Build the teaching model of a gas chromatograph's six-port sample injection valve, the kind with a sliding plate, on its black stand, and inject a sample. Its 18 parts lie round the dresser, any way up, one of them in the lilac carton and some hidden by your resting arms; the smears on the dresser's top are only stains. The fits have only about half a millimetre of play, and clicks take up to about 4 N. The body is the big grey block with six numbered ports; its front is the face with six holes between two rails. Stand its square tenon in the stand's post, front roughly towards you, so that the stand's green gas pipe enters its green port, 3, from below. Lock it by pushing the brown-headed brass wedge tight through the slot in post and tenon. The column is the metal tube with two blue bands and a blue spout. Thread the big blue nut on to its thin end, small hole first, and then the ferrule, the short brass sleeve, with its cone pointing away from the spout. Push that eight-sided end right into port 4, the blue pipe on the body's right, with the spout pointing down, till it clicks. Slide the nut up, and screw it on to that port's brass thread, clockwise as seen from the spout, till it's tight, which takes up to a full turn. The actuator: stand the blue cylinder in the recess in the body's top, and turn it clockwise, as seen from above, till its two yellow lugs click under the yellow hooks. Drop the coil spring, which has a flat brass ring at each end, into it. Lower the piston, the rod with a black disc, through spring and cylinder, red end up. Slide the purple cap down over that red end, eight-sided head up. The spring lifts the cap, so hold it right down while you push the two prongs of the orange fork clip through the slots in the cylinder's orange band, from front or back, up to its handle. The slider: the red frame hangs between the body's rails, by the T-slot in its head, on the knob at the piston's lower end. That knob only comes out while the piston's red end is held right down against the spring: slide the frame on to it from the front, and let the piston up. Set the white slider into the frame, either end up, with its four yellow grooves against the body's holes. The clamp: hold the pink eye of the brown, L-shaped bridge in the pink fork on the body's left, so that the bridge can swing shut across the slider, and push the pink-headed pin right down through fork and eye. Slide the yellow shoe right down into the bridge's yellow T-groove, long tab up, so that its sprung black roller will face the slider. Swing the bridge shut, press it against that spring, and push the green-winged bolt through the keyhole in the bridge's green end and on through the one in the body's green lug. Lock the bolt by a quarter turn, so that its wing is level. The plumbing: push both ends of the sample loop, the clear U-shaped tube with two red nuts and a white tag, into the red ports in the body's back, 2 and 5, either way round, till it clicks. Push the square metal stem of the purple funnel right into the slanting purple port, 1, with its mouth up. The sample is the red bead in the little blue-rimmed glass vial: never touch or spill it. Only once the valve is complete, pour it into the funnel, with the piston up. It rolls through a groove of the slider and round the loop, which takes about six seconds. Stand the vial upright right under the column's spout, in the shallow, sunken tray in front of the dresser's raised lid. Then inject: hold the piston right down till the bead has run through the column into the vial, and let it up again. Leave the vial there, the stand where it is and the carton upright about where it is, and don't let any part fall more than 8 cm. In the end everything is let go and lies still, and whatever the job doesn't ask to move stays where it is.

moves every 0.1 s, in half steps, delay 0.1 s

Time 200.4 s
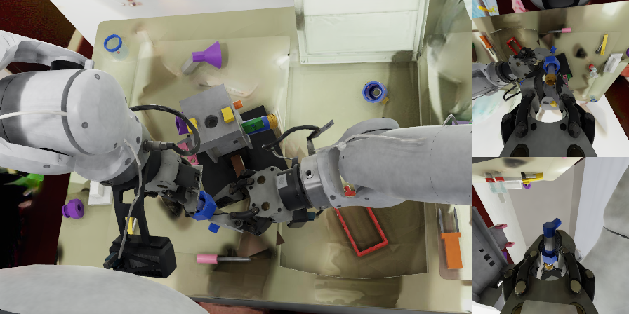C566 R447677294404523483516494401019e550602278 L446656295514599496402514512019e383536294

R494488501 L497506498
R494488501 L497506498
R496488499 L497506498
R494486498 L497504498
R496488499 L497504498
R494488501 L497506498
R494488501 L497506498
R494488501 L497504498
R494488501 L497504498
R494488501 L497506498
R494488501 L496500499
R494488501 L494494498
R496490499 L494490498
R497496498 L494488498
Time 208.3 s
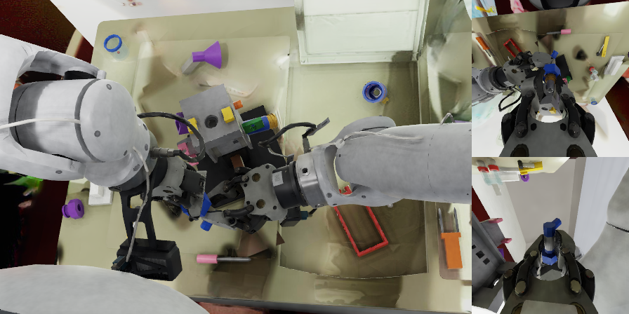C566 R445674294403519483516494401020e550602278 L446660295513599495402513512019e385539296

R508516499 L500502500500500497514
R508516499 L500502500500500497506
R508516499
R507514500 L497504498
R507512500 L497504498
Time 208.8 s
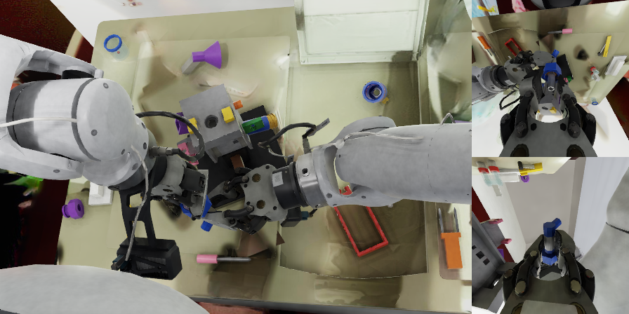C566 R445674294403520483516494401020e550602278 L447660295515599495402515512025e384539296

R506512502 L497502498
R506510502 L498500499500500503500
R506510502
R506510502 L494464501
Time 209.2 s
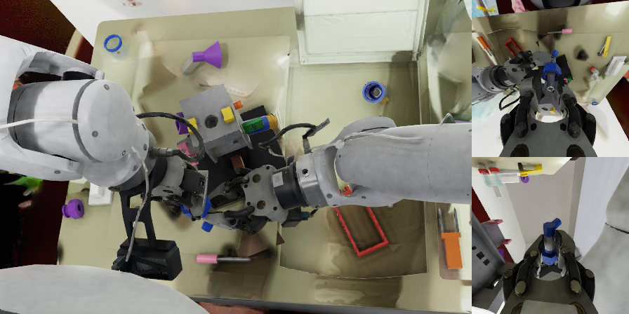C566 R445674294404520483516494401020e550602278 L446660295514599496402514512025e384538295

R506510502 L490428503
R506512502 L498444506
R504510501 L504480505
R503506500
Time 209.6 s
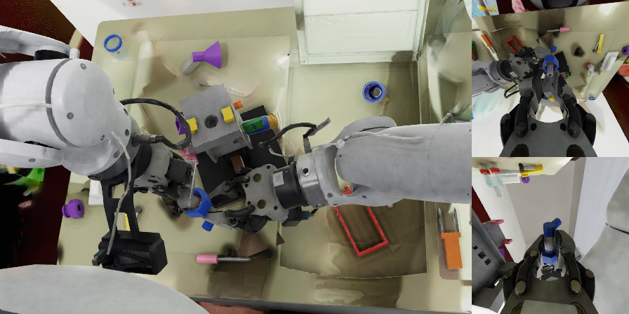C566 R446675294404520483516495401020e550602278 L445652296513599496402514512025e380534292

R503504500
R503504500
R503504500
R503504500
R503504500
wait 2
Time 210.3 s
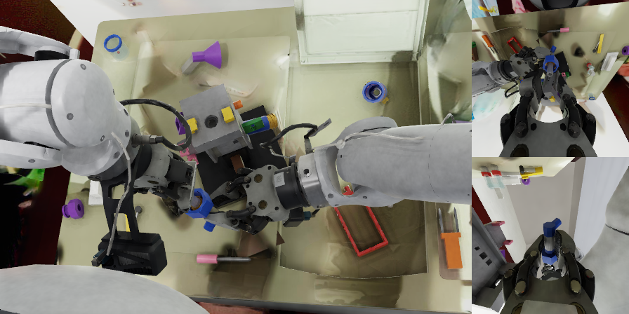C566 R446675294404521483516494401020e550602278 L445651295513599496402514512025e380534292

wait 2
R522512518507504490490 L508496523502496501500
R544526534517508480490 L516494546502492501500
R540520534515508483490 L517496545502494501500
R539516531513508485490 L516498543502494501500
R546522536517510480490 L518498550502492501500
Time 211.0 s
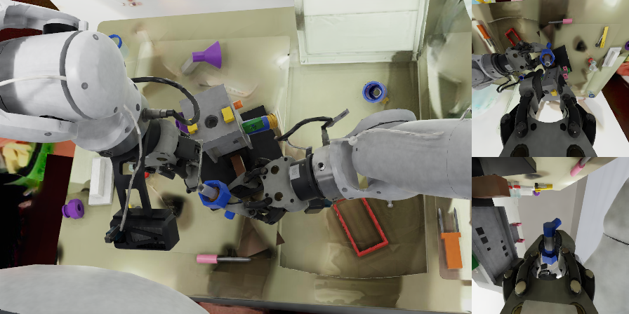C566 R453680300406533490511502401019e553599276 L448650302513599497401513509025e383534292

R540518534515508483490 L514498545502492501500
R538518533515508483490 L514498545502492501500e527500500
R546524538518510478490 L517498552502492501500e533500499
R539518531515508483490 L513496547502494501500
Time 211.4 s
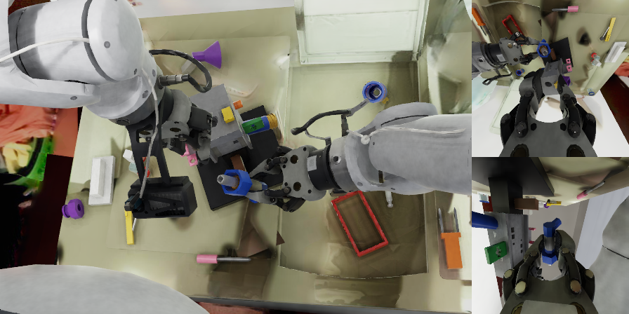C566 R462685307411546501506512401019e556596274 L451650311512599498401512503025e387536293

R539516531515508483490 L513498547502494501500
R546524536517510480490 L516500553502492501500
R539518531513508485490e515498483 L514500545503492500500
R538518530515508483490e513500485 L513504544502492501500
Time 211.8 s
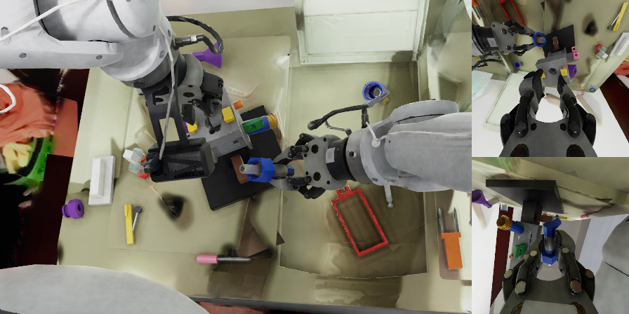C566 R471690314419557512502523403019e559593272 L454649321511599500401511499025e392537294

R545522540517510480490 L512506551502492501500e535512503
R537516531513508485490 L512506545502494501500e532508501
R539518531515508483490 L509508546502492501500
R549524538518510478490 L510512554500490500500
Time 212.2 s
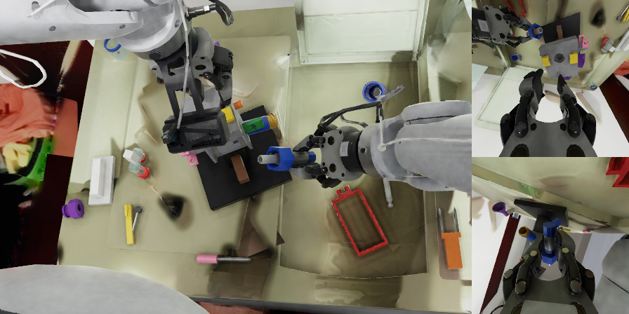C566 R479694320428565523499533406019e561593270 L457649330511599501401511494025e397540295

R538518530513508485490 L507512545500494500500
R535516533515508483490 L503522544500494497500
R544522544520510475490 L502536551498492496500
R527514527513506485490 L499528536498494499500e520526510
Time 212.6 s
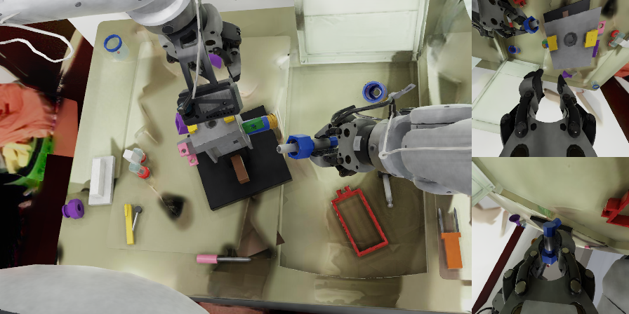C566 R488699328440571536499544410019e561593269 L459652339512599501401512489025e400545298

R519508528513506485490 L498532533498496499500e519528508
R524510542520508480490 L498538543500494497500
R512506528513506485490 L495530534500494497500
R502500521511504488490e496508502 L495528524497496498500
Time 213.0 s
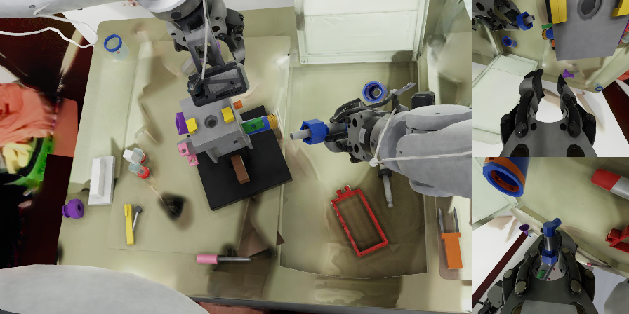C566 R494701335451573548500555416019e560593270 L459659347514599500402514485025e403553301

R498496526514504488490e495508504 L496530526
R496492526513506489490 L493532527500496497500
R493494520510504490490 L498526520
R487492515509502491490 L497514510
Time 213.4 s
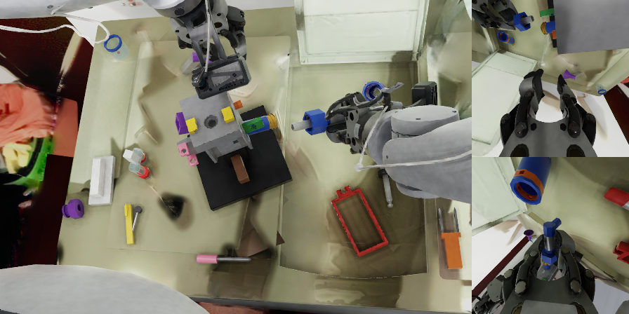C566 R495701340461573556502561421019e559594271 L458664351516599500403515483025e404558303

R482492512507502493490 L498506503
R480492510508500496490
R480492510507500497490
R484492508506502495490
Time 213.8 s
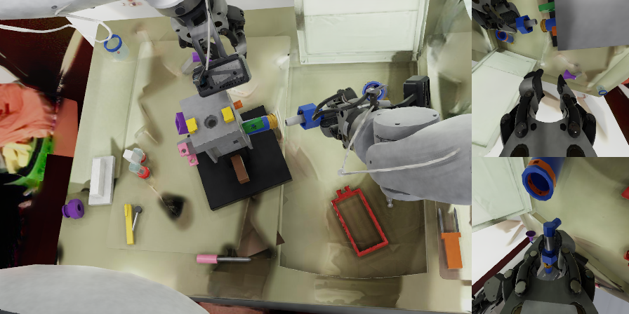C566 R493700343465572560504566425019e557594274 L458665352516599499403515482025e404560303

R484492508506502495490
R484492505
R489494505
R493496503
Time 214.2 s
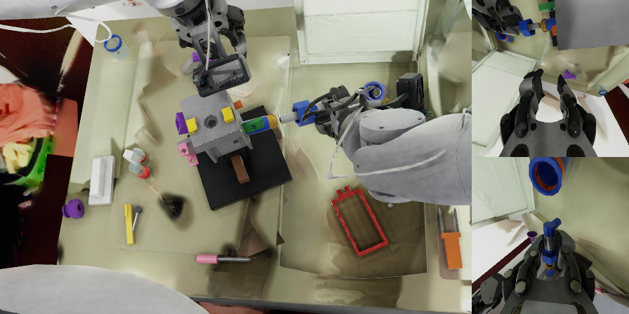C566 R491699344468571563505568427019e555595275 L458665352516599500403516482025e404560303

R496498502
R496498502
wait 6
R497500498500502500490
R494500495498504499490
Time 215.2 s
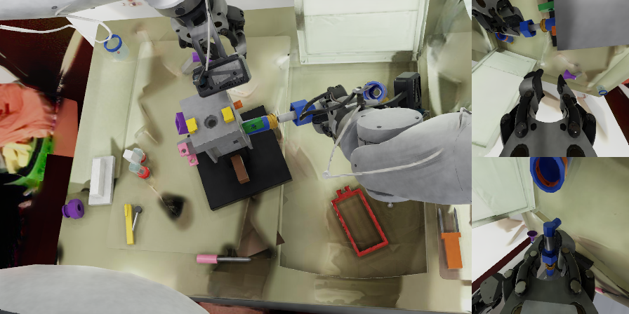C566 R491699344468571563505568427019e555595275 L458665352516599500403516482025e404560303

R487500493
R485498494
R486496495
R485496494
